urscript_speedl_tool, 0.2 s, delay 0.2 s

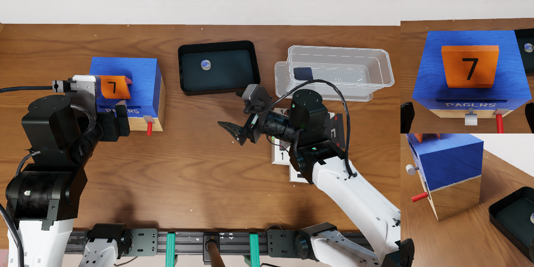R 78 581 261, -82 31 48, 50 0 86, 91. L -211 501 236, 2 57 82, 100 0 -3, 90. Camera 786, 0 95 32, 100 0 0

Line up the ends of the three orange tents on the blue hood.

speedl(in_tool([0.000, 0.000, 0.000, 0.00, 0.00, 0.00]), a=5) # right
rq_move(1) # right
speedl(in_tool([-0.023, 0.000, -0.020, 0.00, 0.13, 0.00]), a=5) # left
rq_move(0) # left
